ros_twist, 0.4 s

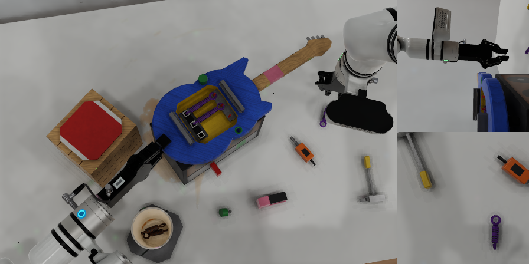R 411 -318 72, 11 -7 -99, 47 88 -1, 18. L 360 17 151, 54 -84 0, 0 0 -100, 18. Camera 109 15 1037, 28 -6 -96, -22 -97 0

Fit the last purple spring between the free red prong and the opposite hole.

right_twist: {linear: {x: 0.002, y: -0.004, z: -0.007}, angular: {x: 0.02, y: 0.00, z: -0.05}}
right_gripper: {position: 0.017}
left_twist: {linear: {x: 0.000, y: 0.000, z: 0.000}, angular: {x: 0.00, y: 0.00, z: 0.00}}
left_gripper: {position: 0.000}
